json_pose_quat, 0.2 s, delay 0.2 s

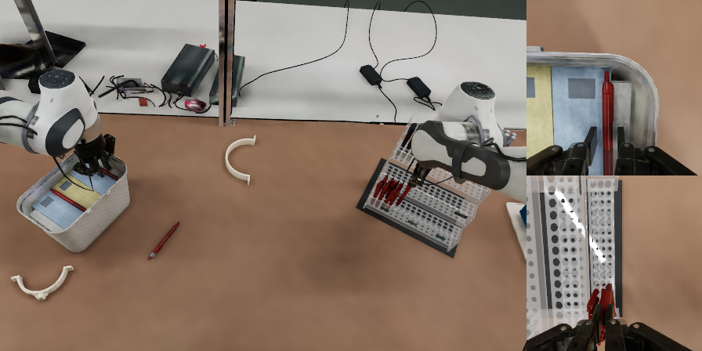R 602 -526 200, -1 -1 -100, -85 52 0, 9. L 663 339 134, 6 -3 -100, 85 -52 7, 25. Camera -10 -6 1097, 57 -9 -82, -3 -100 9
{"right": {"position": [0.602, -0.526, 0.200], "rotation": [0.006, 0.490, -0.872, 0.002], "gripper": 0.009}, "left": {"position": [0.663, 0.339, 0.134], "rotation": [0.029, 0.873, 0.487, 0.018], "gripper": 0.025}}

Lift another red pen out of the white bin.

{"right": {"position": [0.604, -0.527, 0.187], "rotation": [0.001, 0.490, -0.872, 0.007], "gripper": 0.000}, "left": {"position": [0.664, 0.339, 0.134], "gripper": 0.000}}
